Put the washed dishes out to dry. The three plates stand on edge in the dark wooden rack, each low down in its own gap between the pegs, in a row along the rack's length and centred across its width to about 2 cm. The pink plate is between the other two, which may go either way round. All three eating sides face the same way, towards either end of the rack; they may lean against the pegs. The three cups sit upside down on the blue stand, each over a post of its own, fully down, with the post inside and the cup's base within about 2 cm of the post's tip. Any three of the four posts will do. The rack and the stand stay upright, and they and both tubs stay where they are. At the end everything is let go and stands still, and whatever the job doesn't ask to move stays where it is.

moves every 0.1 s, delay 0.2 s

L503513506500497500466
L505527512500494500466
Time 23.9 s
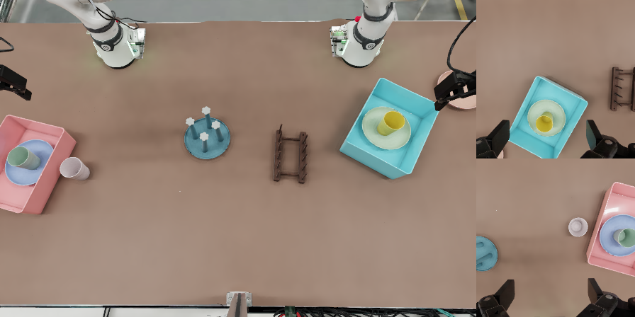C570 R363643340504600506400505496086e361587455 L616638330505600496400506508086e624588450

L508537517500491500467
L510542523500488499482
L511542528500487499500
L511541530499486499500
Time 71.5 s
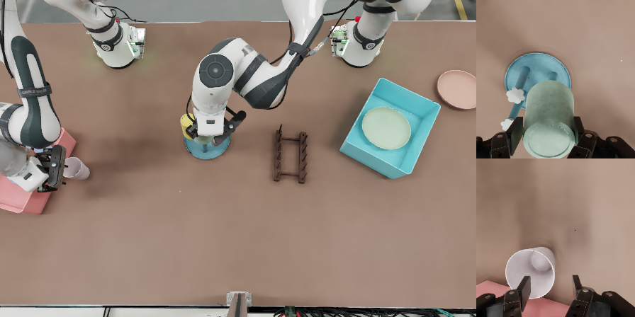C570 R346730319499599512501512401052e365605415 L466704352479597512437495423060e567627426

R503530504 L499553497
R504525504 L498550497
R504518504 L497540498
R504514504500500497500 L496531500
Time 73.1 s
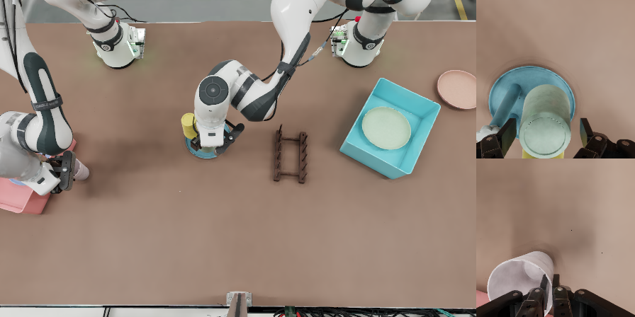C570 R345741320497599513501513401006e365609410 L466726352483598509437496422074e564633426

R504505501 L498499501
R505505501 L498498501
R505505501 L498498501
R505484501 L501483499
R505464501 L503467498
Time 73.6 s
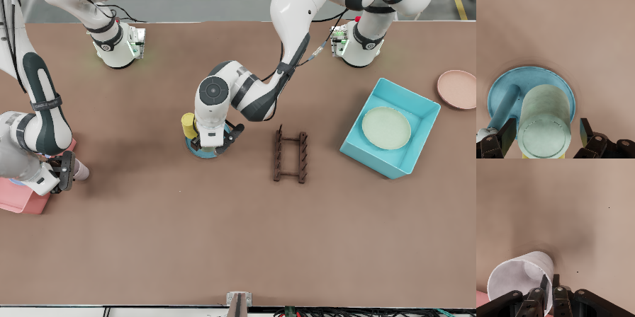C570 R345741320498599513501513401006e365609410 L466727352482598509437496423074e564633427

R508443502500500491494 L504453496500498508512
R510425503500500485494 L506443495500496515512
R518426504500499479494 L507448494500495519512
R525434504499498476494 L510459496501495520500
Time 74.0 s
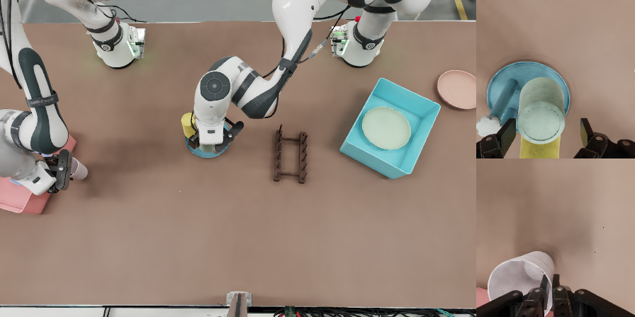C570 R346735319500599513500513401006e364607412 L464720351477597508438492422080e565630427

R534450504499498475494 L507470499501495519500
R542463504500498474494 L502477500501495519500
R547472503500497473494 L496481498501495519500
R549476502500497472494 L492483496501495519500
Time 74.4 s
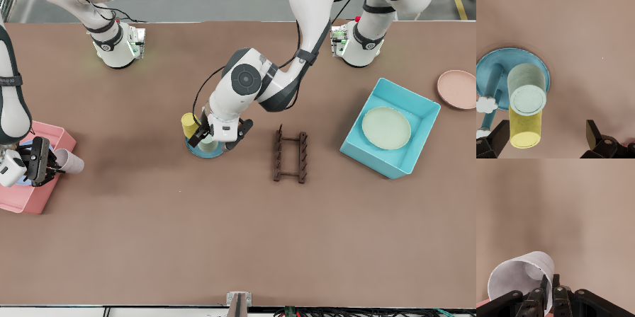C570 R352717320522597512502512401006e360602419 L464707347457590505446478419086e572619429

R549478501499497472494 L491484493500496519500
R548480501499497471494 L489485492500496520500
R547482500499497471494 L489485491500496520500
R546484499499498471494 L488484490500495520500
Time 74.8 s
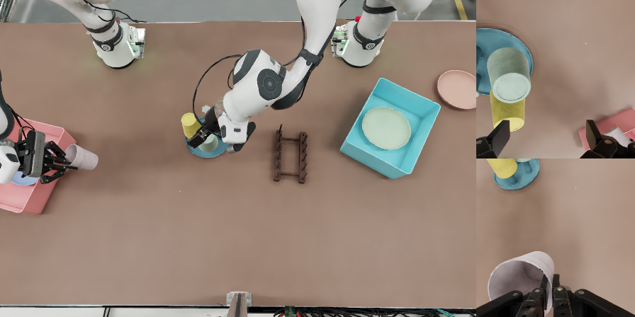C570 R366712321547587513505512401006e357601419 L460703345439579502456468416086e576616428

R545485497499498471494 L488483490500495519500
R545484497499498471494 L487482489500495519500
R545483496498497470494 L485483488499495520500
R545483496498498470494 L484484486499495520500
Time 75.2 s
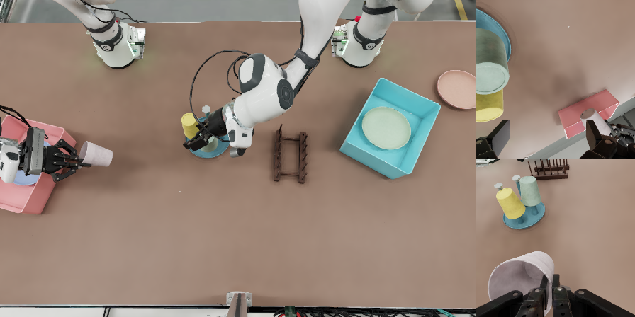C570 R380708322569571513507510401006e355603417 L456700341424565497468459414086e579616425

R546482496498498470494 L482485483499495520500
R546482496498498470494 L480486481499496520500
R547481496498498471494 L475484478499495521500
R547481496497498472494 L471483474499495522500
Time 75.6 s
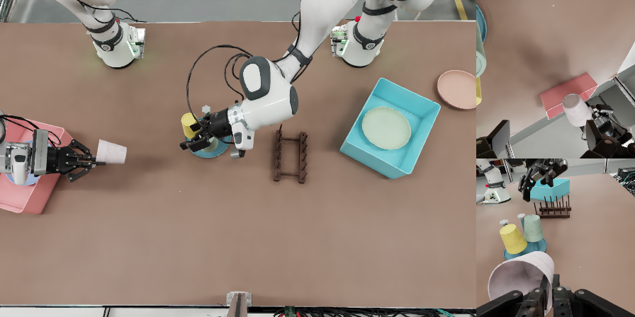C570 R393704322586549513510508401006e352607413 L452696339413549493482454413086e581617421

R545481496497499474494 L467486476499495520500
R541481496497499476494 L466489478499497517500
R532483496497499481494 L470491481499498514500
R526484496497499484494 L477490483500499510500
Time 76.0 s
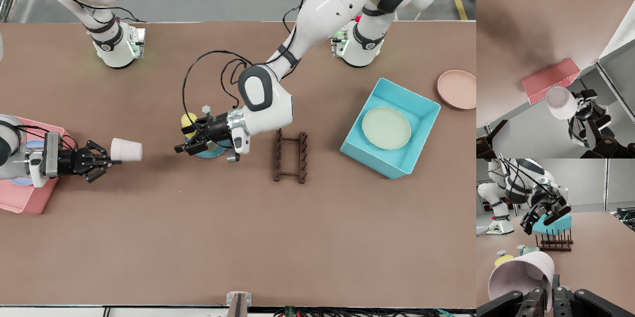C570 R407701322596525513512506401006e351611409 L446694336406533487495451413086e580622417

R521485496497500486494 L484489485500499508500
R518485496497500488494 L488488487500500506500
R515486496497500489494 L490487489499500505500
R513488497498500491494 L491488490499500505500
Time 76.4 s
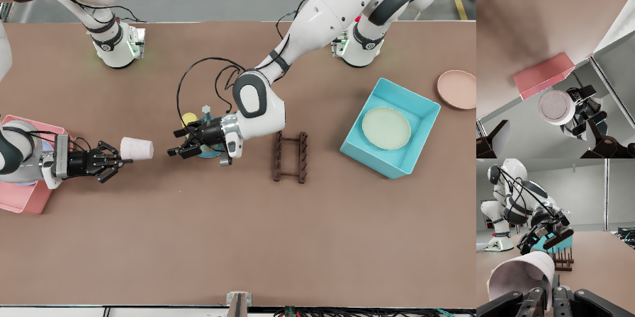C570 R416699322598513514513504401006e351614406 L441695334405527486499451413086e578628414

R512488497498500491494 L491489492499500505500
R511489497497500492494 L491491492500500504500
R511489497497500492494 L491491492500500504500
R510490497497500492494 L491491492500500504500
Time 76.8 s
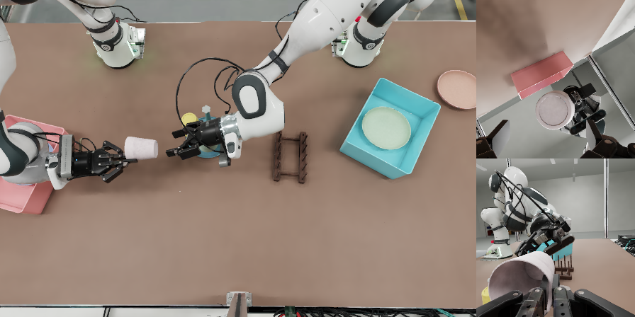C570 R420698322599507513513504401006e351615405 L441695333405526486500450413086e578628414

R508490497497500493494 L492491492500500504500
R505491497498500494494 L492491492500500504500
R503492497498500495494 L493491492500500504500
R502492496498500495494 L493491492500500504500
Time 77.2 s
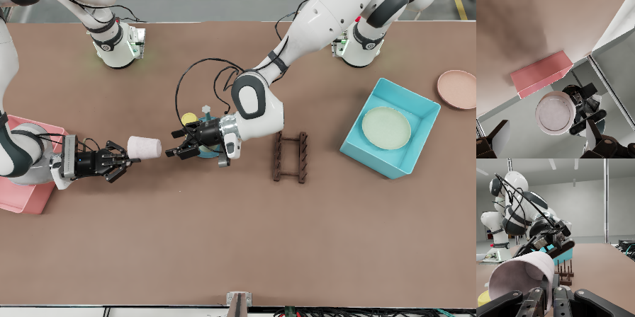C570 R422697323599504513513503401006e351616404 L440695333404526486500450413086e577629414

R502492496497500495494 L494492493500500503500
R502492496497500495494 L496495495
R501494497498500496494 L498497497
R500497498
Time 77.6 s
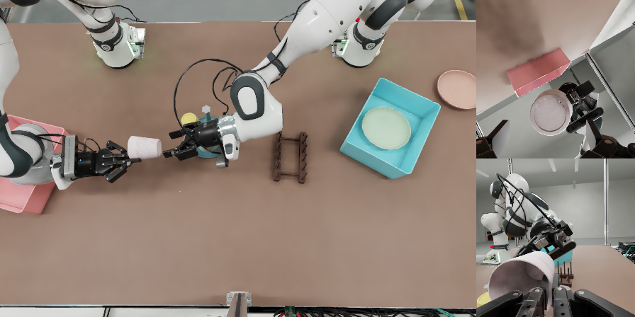C570 R422696322599503513513502401006e351616404 L439693332404524485501450414086e577630413

hold
hold
hold
L501500502
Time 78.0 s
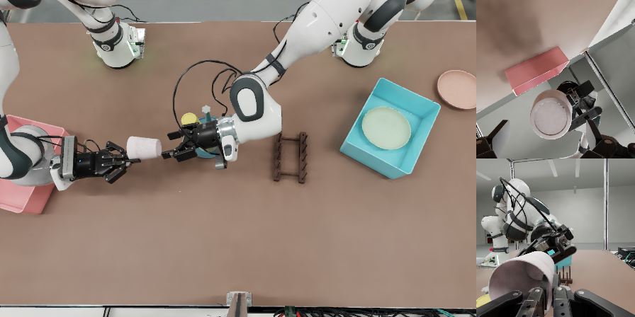C570 R422695322599500513513500401006e351617403 L438692331404522485502450414086e577631413

L501500502
L501501502
L501501502
L501501501
L501501501
L491505500
L480510498
L473512497
L469512495
L472512493
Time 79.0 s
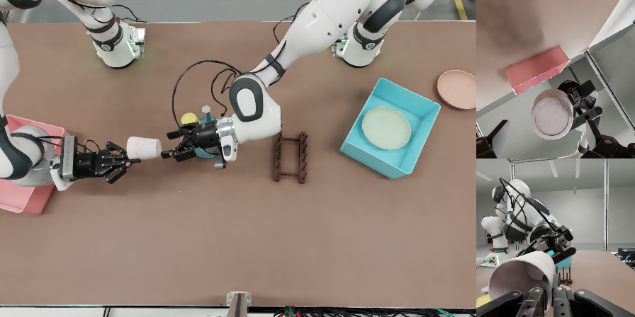C570 R422695322599500513513500401006e351617403 L437693331403522486502451413086e576633413

L477510491
L483507491497499498500
L487505492497499498500
L490504493497498498500
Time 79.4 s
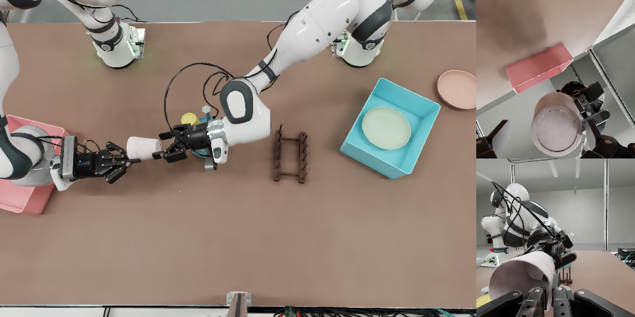C570 R422695322599500513513500401006e351617403 L430695331403521488501452412086e572640412

L491504494498498498500
L493504495498498498460
L494504496498499498460
L495504496498499498460
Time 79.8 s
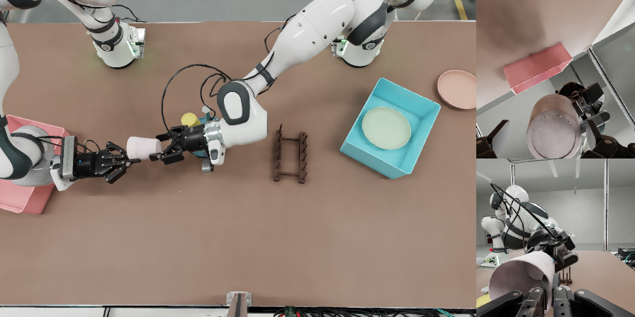C570 R422695322599500513513500401006e351617403 L428695330403521487501452412085e570643413

L496504497498499497460
L494506501498500497460
L495506501498499498460
R502499501 L496506501498500498460
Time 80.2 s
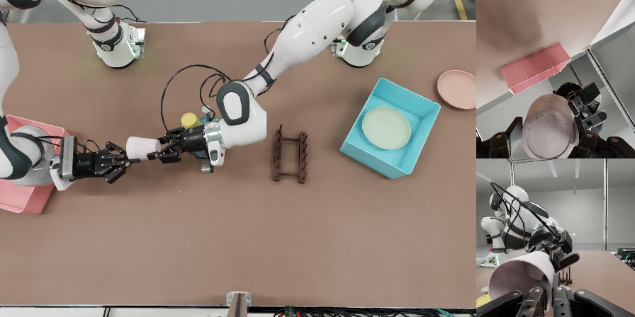C570 R422695321599500513513500401006e351617403 L428695329403521487502452413061e570643413

R504499502 L497506502
R505499502 L498506502
R505498502 L498505502
R505498503 L499504503
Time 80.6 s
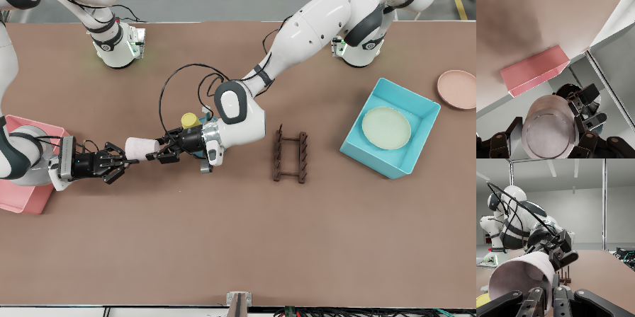C570 R421695321599500512512500401006e351617403 L427695329404522486502450413061e569645413

R505497503500499500522 L499504503
R506497503500499500522 L499504503
R506497503500499500522 L499504503
R501500501500499500511
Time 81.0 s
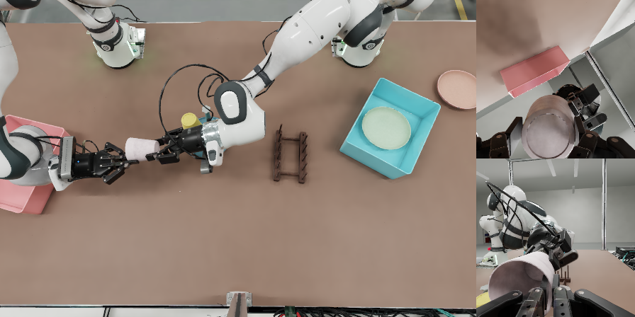C570 R422695321599500513513500401011e351617403 L427696329404523486501450413061e568645413

R496501499 L502496497
R493501498 L503495497
R493501498 L503495497
R493501498 L503495497
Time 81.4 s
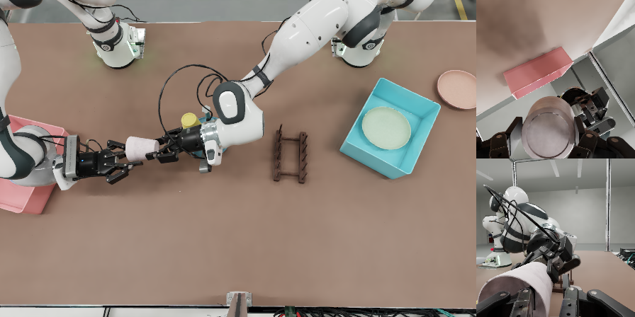C570 R424695322599500514514500401028e352617403 L426698330404523486500450413061e568646413

R494501498 L502495498
R496501499 L502495498
L502496499
R486501499501499502500 L515497500499501499490
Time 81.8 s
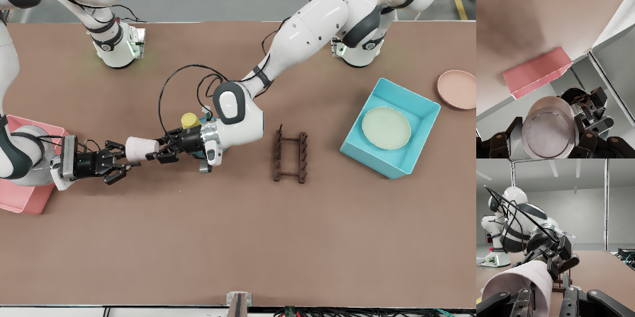C570 R423694322599500513513500401028e351617403 L426697330404523486500450414061e568646413

R472501497500499503500 L528497502498502496490
R461501496500499504500 L537497505497503495490
R453501496500497508500 L539497513496506491490
R451501497500495512500 L537498522494509488490
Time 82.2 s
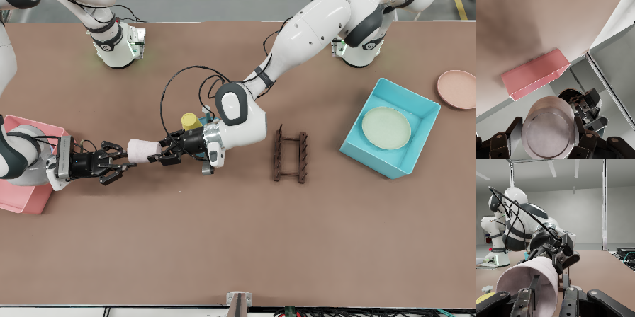C570 R419694321599500512512500401028e350617403 L429697327404524485501449414061e569644413

R453501498500494515500 L533500528493511486490
R455499498500494517500 L528502532494511484490
R455499499499493518500 L526504533494511484490
R455499499499493518500 L523505532495510484490
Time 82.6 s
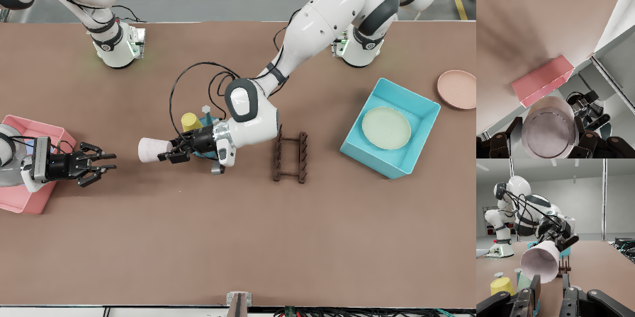C570 R403694319599509514514502401028e346617405 L438695329406532488490443419061e574634413

R454500499500493519500 L521505532494510483490
R452501498500493520500 L520505532494510483490
R454502498500493520500 L519505531494510484490
R453503498500493521500 L519504530494510483490
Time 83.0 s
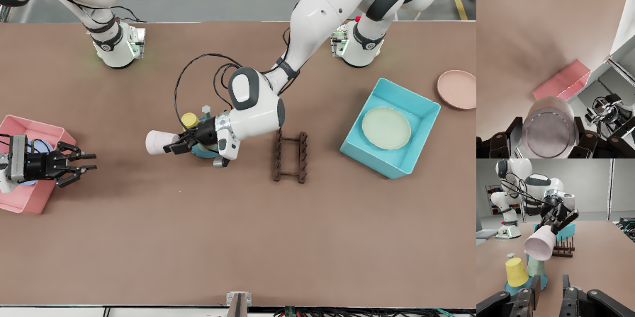C570 R390692318595526518518503402028e345615406 L442695335411546494474439425061e576626417

R452505497500493521500 L519505530494510483490
R456506497500493520500 L518504528495509484490
R455509497500493520500 L518504528494509484490
R454513496500493522500 L519504528493510483490
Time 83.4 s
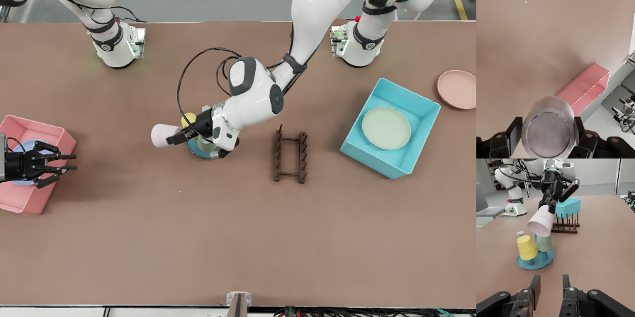C570 R376692317587543522521507403028e344614407 L445696341419558498458438434061e576621422

R459515496501494520500 L518504526494509484490
R458519495501493521500 L518503527494509484490
R457523494501493522500 L519503527494509483490
R461524493501493520500 L518503525494508484490
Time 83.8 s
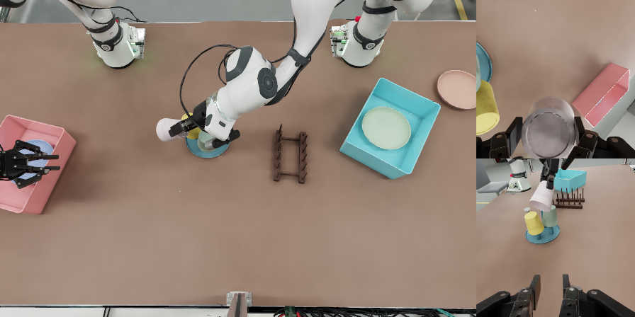C570 R363692317577559525524510403028e343615407 L448696347428570499443441443061e575618427

R460527491501493521500 L519503525494508484490
R458531489500493522500 L519503526493509483490
R461530489500494520500 L519503524494508484490
R461532488500494521500 L519502524494508484490
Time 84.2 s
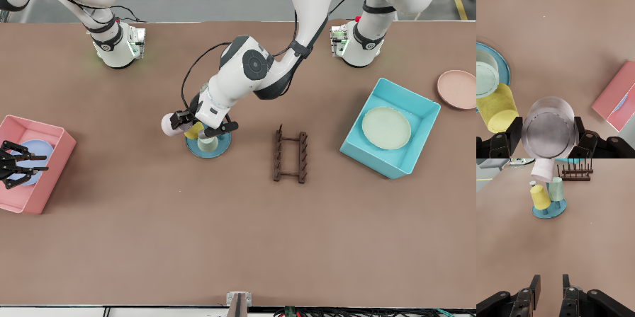C570 R351696318564572529526515405028e344616406 L450697352440580498430446454061e574616431

R459534488500493522500 L520502525494508483490
R461532489500493521500 L520502523494507484490
R461534489500493521500 L519501524494508484490
R459536489499493522500 L519501524493508484490
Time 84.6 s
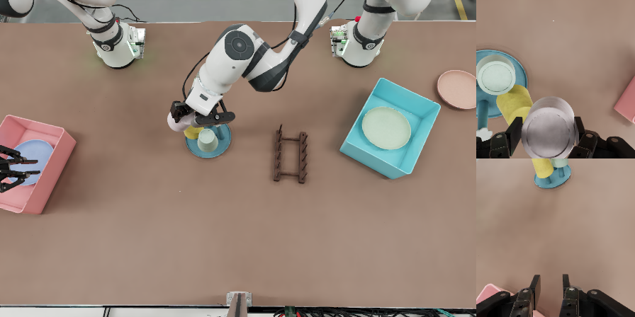C570 R340703317548582531527520406028e345618404 L453697357452588496419454464061e573614435

R460535489499493521500 L519501523494508485490
R459536490499493521500 L519501523493508485490
R459537491500493521500 L520501523493508484490
R459538492500493521500 L520501523493507484490
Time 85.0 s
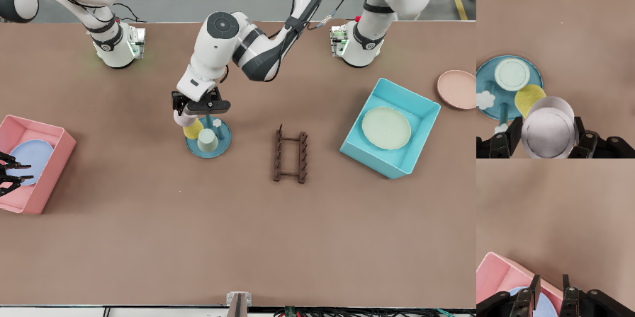C570 R329711315531589532527524407028e346620402 L456697363464593493410464475061e573612439

R460540494500493520500 L520500525493507484490
R460540495500493519500 L520500526493508484490
R462539495501494518500 L520500525493508484490
R472529496501495514500 L518500519495505488490
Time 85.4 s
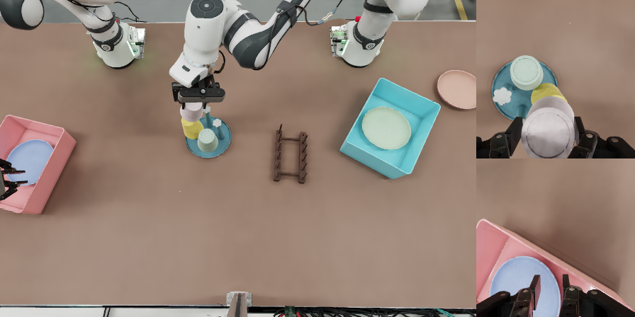C570 R318720314513594533526528408028e348623399 L459698369477597487404476485061e572611443

R478527496501495512500 L517501517496504489490
R482526497500495511500 L518503515496504490490
R483525497500495510500 L518504515496504490490
R485525498500496509500 L517504515496503491490
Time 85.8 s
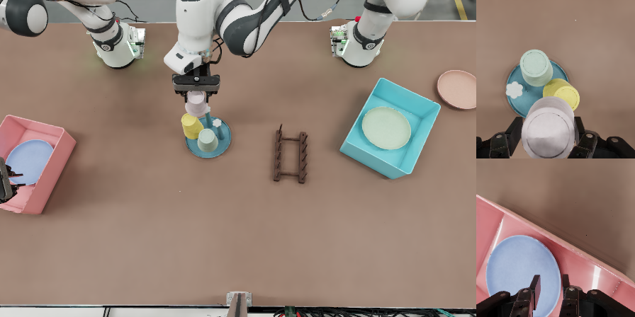C570 R310729314503594533525532408028e349626397 L461698374487598483401486493061e571611447

R487522499501496509500 L516504514497503492490
R488519498501496508500 L516503513498502493490
R490517498501496508500 L515502511498502493490
R492513497500496507500 L515501509498501494490
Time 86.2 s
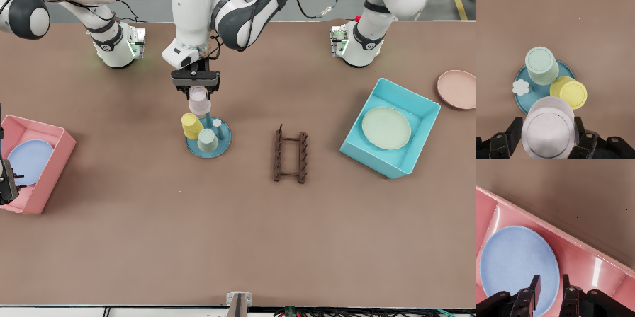C570 R307734314498594533525533409028e349627397 L462700377493598479400492497061e570611449

R493513497500496506500 L513503507499500495490
R494513498500496505500 L512506506499500496490
R494514498501497505500 L512509505499500496490
R494513498501497505500 L511508504499500497490
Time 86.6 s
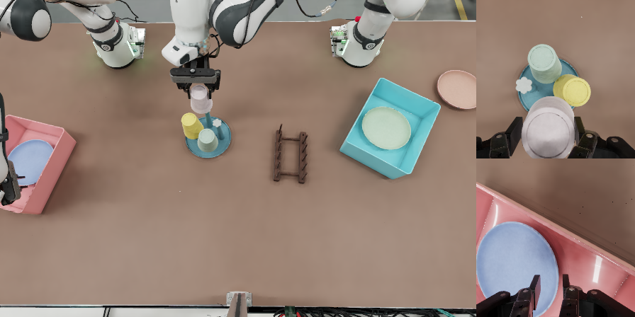C570 R306737314495594533524533409028e350628396 L463700378495597478400495499061e570611450

R495511497501497505500 L510506504
R495509496500496505500 L508503503
R495508496500496504500 L507502503
R495507496500496504500 L507501503
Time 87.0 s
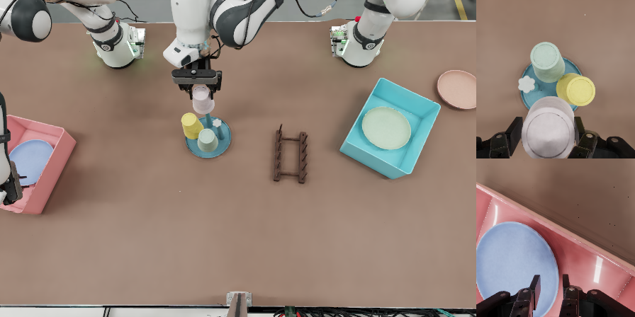C570 R306738315495594533524533409028e350628396 L464702379497598478400496499061e570611450

R495506497500496504500 L507501503
R496506497500497504500 L506501503
R498505498501498503500 L505500503
R499503499 L503499502
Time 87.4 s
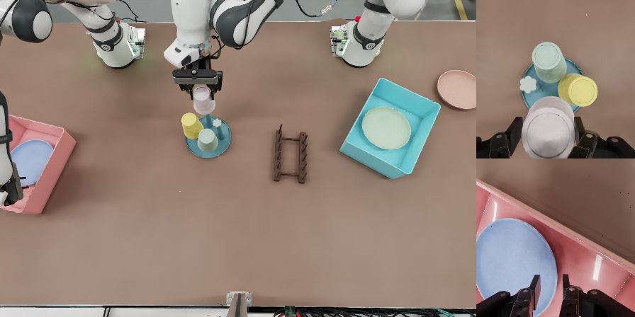C570 R305739314493594533525533409028e350629395 L465703379498597478400497499061e570611450

L502498501
R498499499
R498498499
R499498498
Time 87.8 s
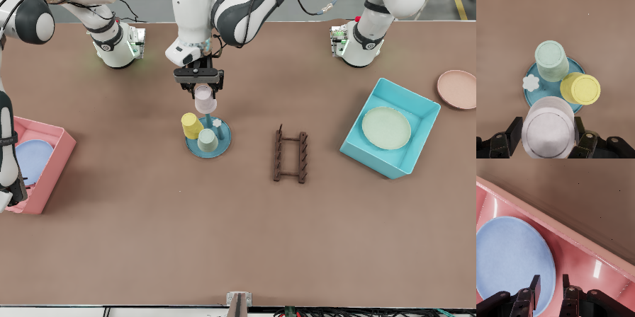C570 R305741314490594534526535410028e351630395 L466702380498597477400498499061e571610451

R500498498
R501498498
hold
hold
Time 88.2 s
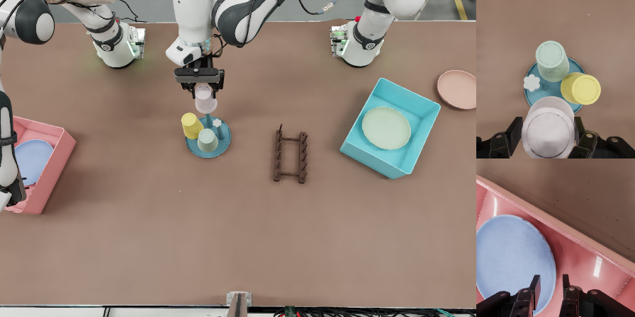C570 R304740314490594533525535410028e351630395 L466702380498597477400498499061e571610451

hold
hold
hold
hold
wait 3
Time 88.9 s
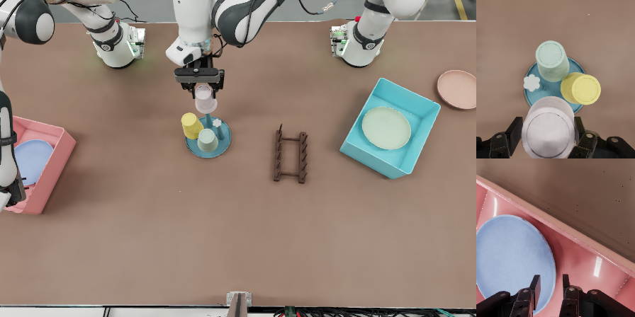C570 R304740314490594533525535410028e351630395 L466702380498597477400498499061e571610451

L501503501498500499490
L503505503497500499490
L504506505496500499490
L504506505497500500490
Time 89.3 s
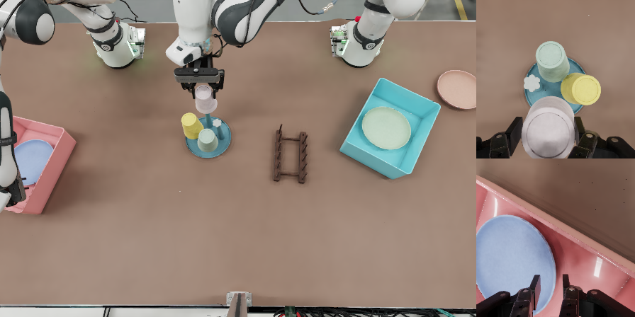C570 R304740314490594534525535410028e351630395 L466702380498597476400498499061e571610451

R500511502 L505518504
R499522505 L506530501
R499522505 L506528500
R498524505 L505533499
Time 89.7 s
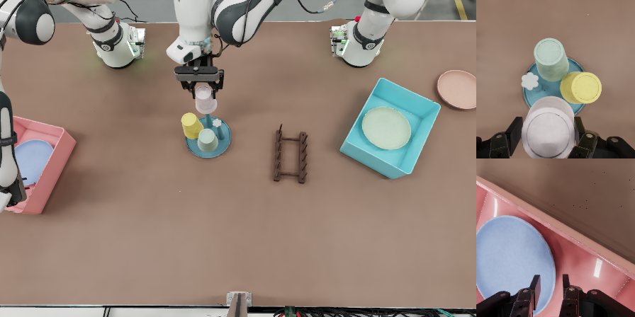C570 R304741314490594534525535410028e351630395 L466706381498596474400498500061e570610452

R498522506 L502532499
R499518506 L501531499
R499515506 L500528499
R499512506 L500523499
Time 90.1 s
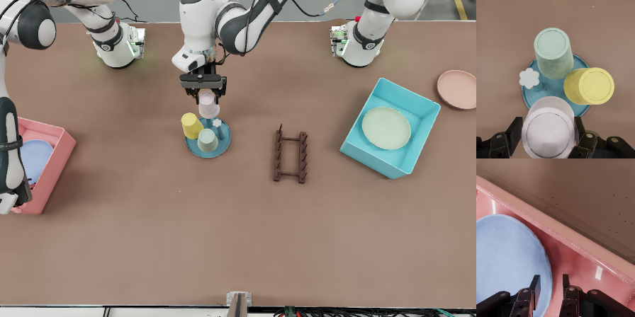C570 R304747315490593535525536410028e350633393 L468715381498596473400498500061e569611452

R500509505 L499516499
R500506504 L499512499
R500503503 L500511499
R500502502 L500511499
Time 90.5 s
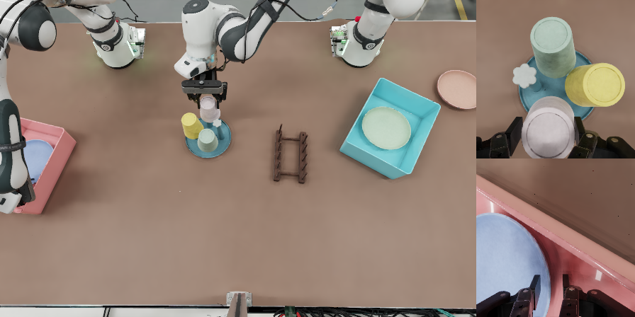C570 R304751316490593535525536410028e350634393 L468722381499596473400499500061e567613452

R500502502 L500512499
R501501503 L501513500
R502499503 L501514500
R502499503 L501511500
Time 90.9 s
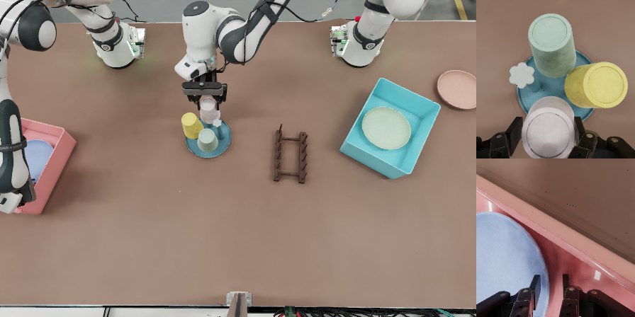C570 R303752316490593534525536410028e350634393 L467724381498596472400498500061e566614452

R502499503 L501508499
R502499503 L501505499
R501499503 L501503499
R501499502 L501503499
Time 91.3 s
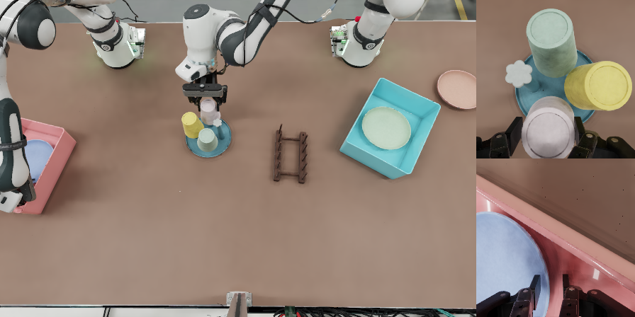C570 R303752316490594533525535410028e350633393 L467726381498596472400499500061e566615452

L501503499
L501503499
L500502499
hold
